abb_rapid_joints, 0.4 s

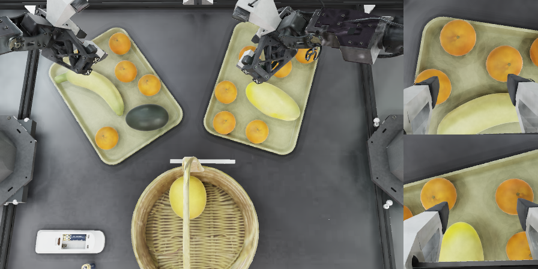R joints -31 2 31 -2 28 1, 214 -101 128, 25 45 -86, 87 -50 -1, 63. L joints 45 -16 51 0 24 0, 237 233 125, 37 -36 -85, -71 -71 -1, 63. Camera -167 -19 839, 27 2 -96, 0 -100 -2
T_ROB_R: MoveAbsJ [-31.1,1.9,30.8,-1.7,28.4,1.4], vmax, fine, tool0;
T_ROB_R: g_MoveTo 63.0;
T_ROB_L: MoveAbsJ [45.2,-16.3,50.5,0.4,24.4,-0.2], vmax, fine, tool0;
T_ROB_L: g_MoveTo 63.0;

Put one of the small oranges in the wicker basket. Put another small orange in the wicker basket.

T_ROB_R: MoveAbsJ [-37.0,10.4,23.4,-2.4,36.8,2.5], vmax, fine, tool0;
T_ROB_L: MoveAbsJ [54.9,-9.3,46.2,-0.1,32.8,0.6], vmax, fine, tool0;
